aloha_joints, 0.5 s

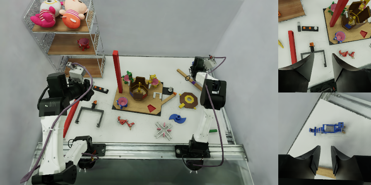R joints -6 128 87 6 25 46, 581 -417 66, 71 -50 -50, -70 -57 -43, 26. L joints 5 52 71 -58 23 10, 234 273 293, 76 -31 -57, -31 -95 11, 46. Camera -160 31 953, 51 -2 -86, 1 -100 3
[0.095, 0.908, 1.248, -1.013, 0.394, 0.173, 0.53, -0.112, 2.228, 1.518, 0.110, 0.428, 0.794, 0.30]

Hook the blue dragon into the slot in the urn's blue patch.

[0.095, 0.908, 1.248, -1.013, 0.394, 0.173, 0.53, -0.121, 2.224, 1.516, 0.171, 0.460, 0.803, 0.29]
